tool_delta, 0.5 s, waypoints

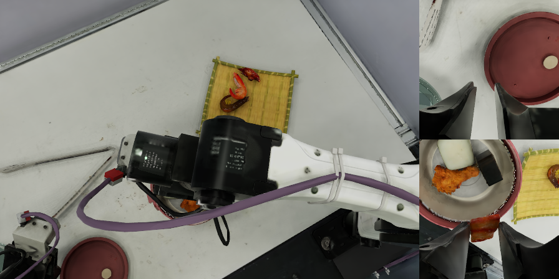R 0 557 94, -20 96 17, 17 -14 98, 32. L -311 699 -74, 13 90 41, 96 -1 -27, 22. Camera 775, 1 96 27, 100 -1 0

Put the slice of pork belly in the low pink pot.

R502493502502500493493 L500500500500500500499
